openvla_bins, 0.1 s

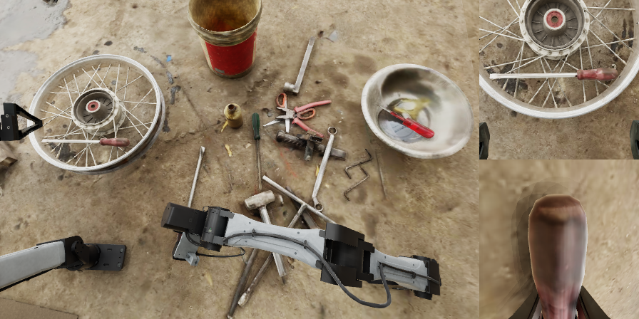R -163 187 696, -48 19 85, -86 -31 -42, 23. L -473 -77 479, 5 -13 99, 100 2 -4, 98. Camera 722, -2 -32 -95

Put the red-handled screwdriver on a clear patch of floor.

128 128 128 128 128 128 0 128 128 128 128 128 128 255
